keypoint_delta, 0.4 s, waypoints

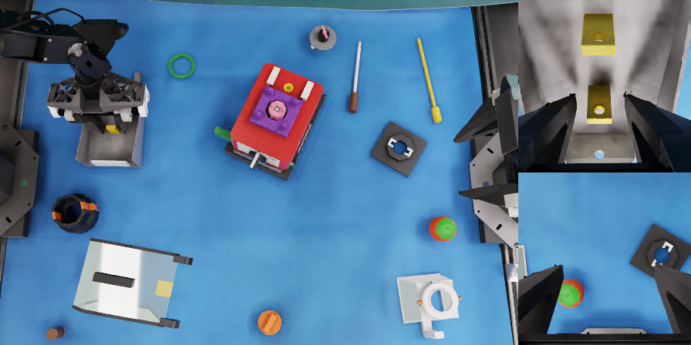R 272 564 139, -50 87 0, 0 0 100, 64. L -245 762 255, 0 97 -24, 100 0 0, 33. Camera 790, 1 97 22, 100 -1 0

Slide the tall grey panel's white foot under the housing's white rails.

R500500500500500496500500505 L500500500466501498531501499
